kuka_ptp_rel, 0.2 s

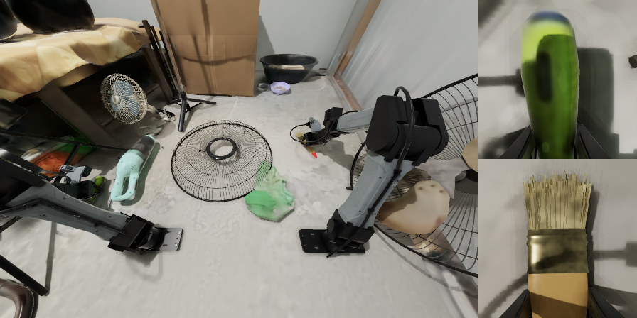R joints -12 118 74 -16 -15 -19, 477 -365 17, 52 16 -84, 21 -98 -5, 37. L joints 71 105 58 -28 22 55, 176 631 14, 43 11 -89, 24 -97 -1, 27. Camera -69 -3 548, 62 2 -78, 1 -100 -1

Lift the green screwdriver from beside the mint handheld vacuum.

R: PTP_REL {A1 0.05, A2 0.03, A3 0.04, A4 0.02, A5 0.03, A6 0.05}
R: GRIP(0.0)
L: GRIP(0.0)
